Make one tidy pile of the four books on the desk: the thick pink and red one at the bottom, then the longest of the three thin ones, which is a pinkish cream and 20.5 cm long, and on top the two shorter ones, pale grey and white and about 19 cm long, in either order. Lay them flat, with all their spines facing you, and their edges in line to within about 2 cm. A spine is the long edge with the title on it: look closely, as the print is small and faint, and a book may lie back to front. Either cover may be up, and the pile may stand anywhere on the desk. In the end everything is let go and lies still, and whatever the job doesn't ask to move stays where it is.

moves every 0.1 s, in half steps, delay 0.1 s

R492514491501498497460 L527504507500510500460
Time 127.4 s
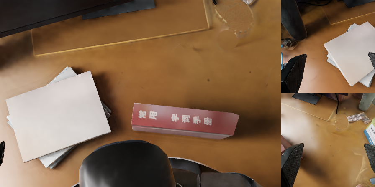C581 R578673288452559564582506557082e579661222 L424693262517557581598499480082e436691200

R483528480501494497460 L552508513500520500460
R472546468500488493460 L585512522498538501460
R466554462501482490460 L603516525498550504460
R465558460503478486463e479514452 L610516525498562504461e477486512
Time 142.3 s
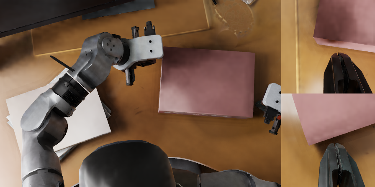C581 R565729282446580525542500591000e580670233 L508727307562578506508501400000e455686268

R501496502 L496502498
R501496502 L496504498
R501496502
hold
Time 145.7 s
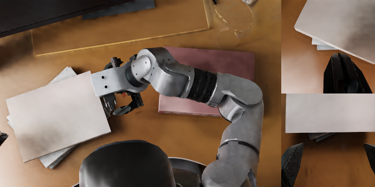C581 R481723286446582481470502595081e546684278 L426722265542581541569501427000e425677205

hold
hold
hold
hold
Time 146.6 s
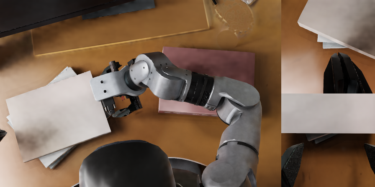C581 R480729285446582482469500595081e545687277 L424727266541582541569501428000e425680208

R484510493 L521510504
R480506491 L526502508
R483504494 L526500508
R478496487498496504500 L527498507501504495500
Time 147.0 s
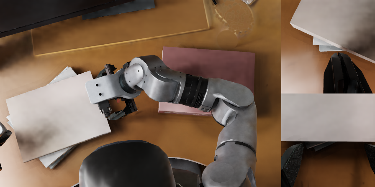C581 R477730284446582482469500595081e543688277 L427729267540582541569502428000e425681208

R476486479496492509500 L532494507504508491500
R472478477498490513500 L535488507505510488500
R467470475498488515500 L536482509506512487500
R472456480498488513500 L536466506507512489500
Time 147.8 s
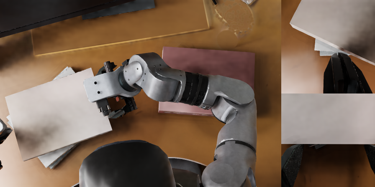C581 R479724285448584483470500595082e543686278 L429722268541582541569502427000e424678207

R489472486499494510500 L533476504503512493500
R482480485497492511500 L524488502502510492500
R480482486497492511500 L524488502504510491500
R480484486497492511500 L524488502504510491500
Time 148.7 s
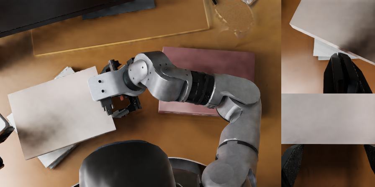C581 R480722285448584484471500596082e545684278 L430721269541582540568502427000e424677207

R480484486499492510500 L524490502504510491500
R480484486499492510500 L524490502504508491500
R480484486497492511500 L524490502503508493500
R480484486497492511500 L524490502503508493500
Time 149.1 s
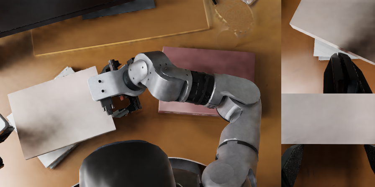C581 R480722285448584484471500596082e545684278 L430720269541582540568502427000e424677208

R495480487498494508500 L541484506504512491500
R510474489498496508500 L556480511504516491500
R536476490498498508500 L583480518504522491500
R550480491496500509500 L600486520501524490500
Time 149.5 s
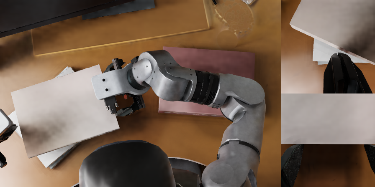C581 R485721286448584485473500596082e550683277 L435719271542581540566503425000e423677210

R564482490497502511500 L618490523500530488500
R567480491500502512500 L624494522498532489500
R568478490500504512500 L632498519497536488500
R566476489500502512500 L632502515496536489500
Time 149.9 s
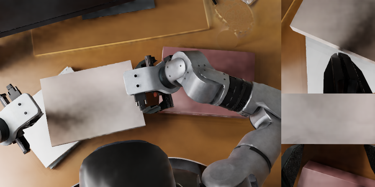C581 R503722288449586491483500599082e563680270 L451717278548580536555504417000e422679220

R563476488499504514500 L633504512494538490500
R564476490499504514500 L633504509494538490500
R559474493502504515500 L631504509495540491500
R557472499502504515500 L630504511496540493500
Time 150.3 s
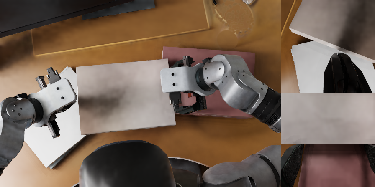C581 R521722288452587496494501600082e574674259 L468717284553580527542503409000e424683236

R555474502503506517500 L628500512496540493500
R555472507506506518500 L630498511498540492500
R556472511507504516500e515478459 L630496511498540492500
R557470517507504516500e510486466 L633492512499540491500
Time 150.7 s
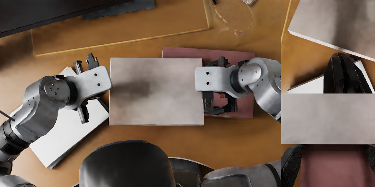C581 R538722288454589500505502600082e578668251 L485718290556581518528501404000e433686252

R561472524509502515500 L634488511499536491500
R567474527512500512500 L640484508501536490500
R565478527512498509500 L632482503503532489500
R562482526511496510500 L626482497503530489500
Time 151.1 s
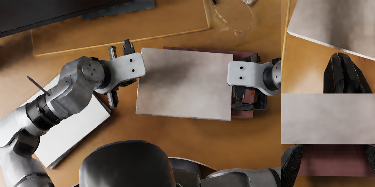C581 R553721291453588504511501599082e579667247 L501720296555582511520500402000e445686263

R544492523508494509500 L609484491505526488500
R532500518508494509500 L593484489505524488500
R513514506504496507500 L571492483505522488500
R504522500503498505500 L555498483505520488500
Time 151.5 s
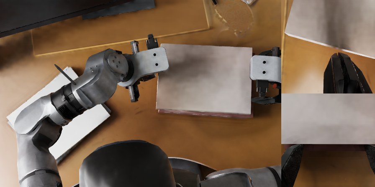C581 R562722294452588505509500600082e579670248 L509723298555583509518499402000e453686267

R496518498502498503500 L542496484506518490500
R496510498501498502500 L535494484505514492500
R505504497500498500500 L519498489503510498500
R516502495499500498500 L504502495503506501500
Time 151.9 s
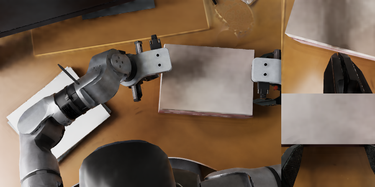C581 R563725294453588505510499600082e578671249 L510724299556582510517500402000e453687266

R526496494e500486504 L494494494503506501500
R537492492e501484506 L484488496
R531492493 L488486500
R518496494 L500488500
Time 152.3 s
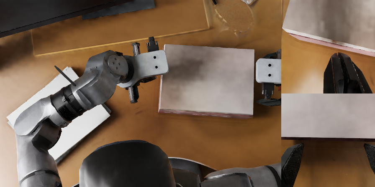C581 R566725293453588505508499600082e578671250 L507724298556582509516500401000e452687266

R511496496 L507488500
R510496497 L510488501503504498500
R510496497 L510490501
R510496497 L508490502
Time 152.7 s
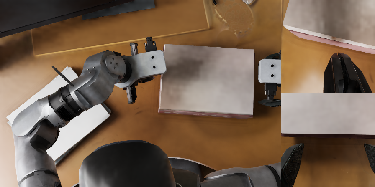C581 R566724293453588505508499600082e578670250 L507724297556582508515500401000e451687266

R508498498 L508490502
R505498497 L505494501
R503500498 L504496500
hold
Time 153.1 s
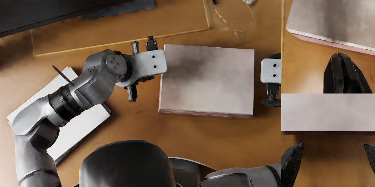C581 R567724293453588505509500600082e578670250 L508723298557582509514501401000e451687266

hold
hold
hold
R487478501500498500460 L490482494
R475458501499496503460 L479464489501496497500
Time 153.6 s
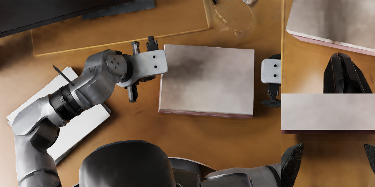C581 R567723292454589504509500600068e579668249 L508722297557582509514501401000e449687265

R434452502501494509460 L447458473502492492500
R399460506502492515460 L419466462502488487500
R372476504502488522464 L400480450502486480500
R363488504502486527480 L402482444505486474500
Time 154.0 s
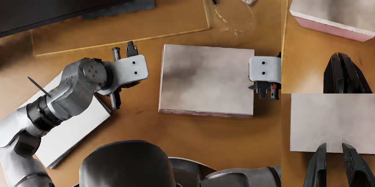C581 R553717293448585501504501600001e579666250 L495718291560579513521499402000e439687256

R362496503500484528500 L399484448510484473500
R365504496496484525500 L402480453515484475500
R367506495496482516500 L402478456515484482500
R369508494495482508500 L397478456513482490500
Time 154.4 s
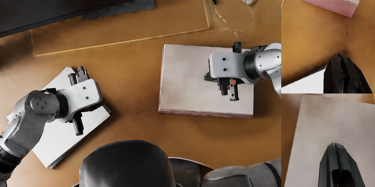C581 R528715294433574496494500600000e575672256 L476719280568570522533497406000e426687233

R371510495498482497500 L397478459508482502500
R375512493498482489500 L395482460506482510500e492456405
R376512495502482480500 L393484461501482521500e499456424
R377512496504484475500 L387488458496482528500
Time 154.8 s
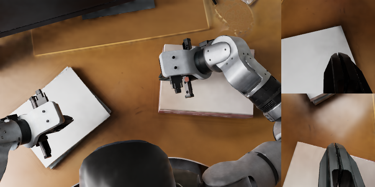C581 R504714294435575487481500598000e564678268 L459717271564571529544498410000e423680214

R380514497505486469500 L383490456490482534500
R381514499507488468500 L382492454488484535500
R395536504507492473500 L392514459488486530500
R409558507507494477500 L403536462488488526500
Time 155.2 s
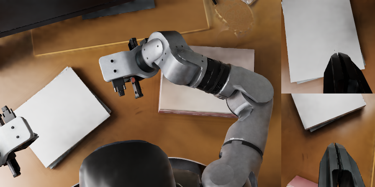C581 R481716292449584483471502596000e546680280 L440716262547583529552501415000e424674205

R446566511508498486500 L434552472491492517500
R470560513509498492500 L460556475492494510500
R489534513508498498500 L483542482493498504500
R490512506507496500500 L491524485493498504500
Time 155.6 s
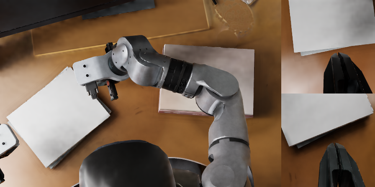C581 R475727293455588483472504596000e535682282 L432723260540587529555503417000e425674204

R491498505507496500500 L495512487494500501500
R489494502505496501500 L495508487
R491494501505496501500 L495508487
R489494502505496501500 L495506487494498501500
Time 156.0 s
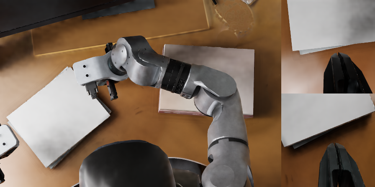C581 R475728294455588484472503596000e534682281 L432724260540587529555503417000e425675204

R491494501505496501500 L497504490
R494494501 L497502495
R498496501
hold
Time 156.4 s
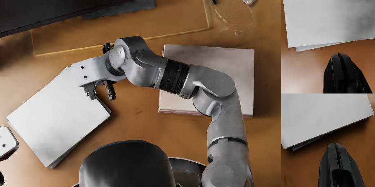C581 R474727293455588485470501595000e534682281 L432725259539588528556501417000e425674203

hold
hold
hold
R500514500496500509500 L500520500506500494500
R500528500493502520500 L502540499509502488500
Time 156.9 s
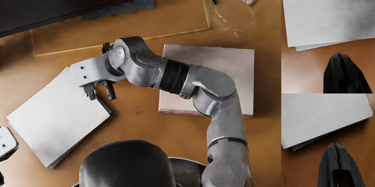C581 R474727293454588485469501595000e534683281 L431725258540587528556501417000e425675203

R500532500494502517500 L503544498507502489500
R498522504497502511500 L504536495500502493500
R488510495 L513520502
R482506485 L520510509
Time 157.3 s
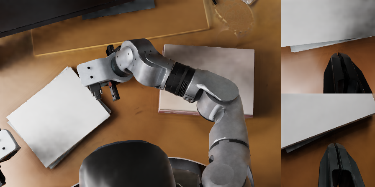C581 R474732294448584484470500595000e535686279 L431731259543585530555502416000e426678204

R483504482 L523506512
R484502481 L524502513
R477498469495494503500 L524496513504502495500
R471492459491488508500 L524490513508504493500
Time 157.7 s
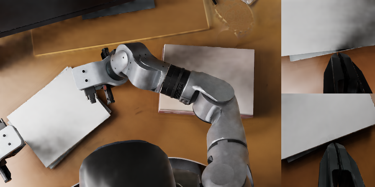C581 R471732292447584484471500596000e534687279 L434732261543585530556501417000e426679205

R470486457490486511500 L525484515511506491500
R466480455489484513500 L526480517511506491500
R475474450489488513500 L523476526511508491500
R483470445490490515500 L518474534510510489500
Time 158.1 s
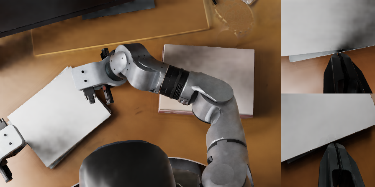C581 R471732292448584485472500596000e535687278 L434731261544585530556501417000e425679207

R496466435491496520500 L515474549510512489500
R505464427491498524500 L517480555508514486500
R507464421493502527500 L525488562505516485500
R502464422494502529500 L533496559503518482500
